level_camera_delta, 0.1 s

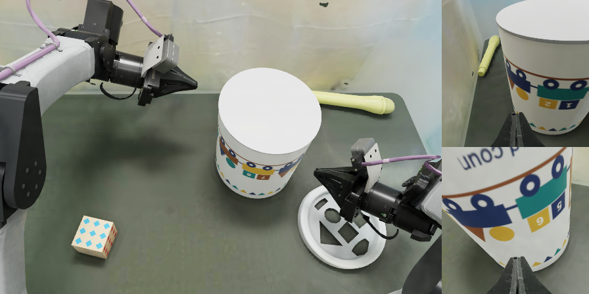R 248 587 299, -72 36 59, 68 22 70, 0. L -6 529 449, 96 27 2, -1 12 -99, 0. Camera 713, 8 86 51, 100 -10 0

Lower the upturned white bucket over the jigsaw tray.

R498508493482512510500 L529513505487498508500
